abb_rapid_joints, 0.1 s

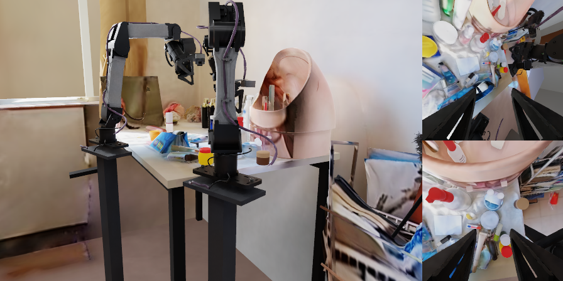R joints 47 91 80 -73 22 73, 251 -134 176, 32 -19 -93, -47 -88 2, 54. L joints -10 99 103 -88 45 21, 295 136 281, -6 -71 -70, -53 -57 62, 56. Camera -655 -873 305, 71 67 -20, 69 -73 0
T_ROB_R: MoveAbsJ [46.8,91.5,79.5,-73.2,21.5,73.5], vmax, fine, tool0;
T_ROB_R: g_MoveTo 54.2;
T_ROB_L: MoveAbsJ [-10.2,99.1,103.0,-88.3,45.1,20.8], vmax, fine, tool0;
T_ROB_L: g_MoveTo 56.0;

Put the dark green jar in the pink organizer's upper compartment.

T_ROB_R: MoveAbsJ [52.7,85.3,69.9,-71.2,20.8,77.7], vmax, fine, tool0;
T_ROB_R: g_MoveTo 60.3;
T_ROB_L: g_MoveTo 56.3;
